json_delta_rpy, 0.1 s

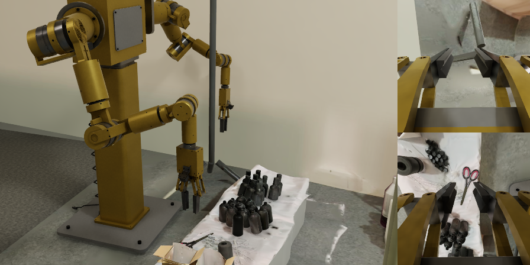R 422 -346 166, 2 -2 -100, -98 22 -2, 31. L 253 612 111, 4 -19 -98, 0 -98 19, 39. Camera 926 -1684 966, -31 89 -34, 94 34 0

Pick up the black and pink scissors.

{"right": {"position": {"x": 1.2, "y": 6.9, "z": -17.4}, "rotation": {"roll": 0.3, "pitch": 0.0, "yaw": -4.2}}, "left": {"position": {"x": -22.6, "y": -11.6, "z": -8.8}, "rotation": {"roll": -0.7, "pitch": -2.3, "yaw": -0.9}}}
